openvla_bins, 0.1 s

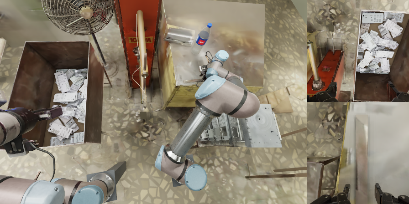R 411 -203 1162, -8 30 95, -14 -95 29, 46. L -393 30 505, -15 -17 97, -98 12 -13, 88. Camera 1050, 8 -30 -95

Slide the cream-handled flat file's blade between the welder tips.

128 129 131 128 128 128 134 128 128 128 128 128 128 255
